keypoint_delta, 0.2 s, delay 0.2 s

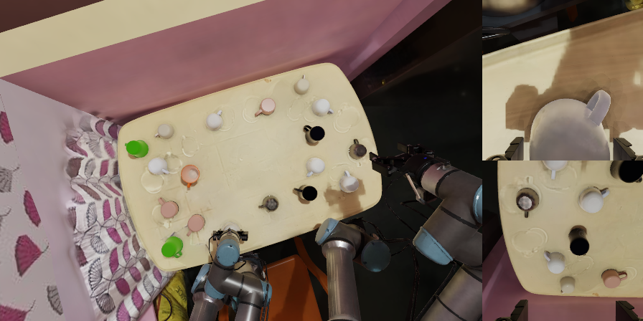R 437 752 69, -18 88 44, -94 -2 -33, 88. L -34 1142 -260, 0 100 1, -100 0 2, 87. Camera 1162, 1 100 5, 100 -1 0

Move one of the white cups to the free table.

L499494501540500498461500499
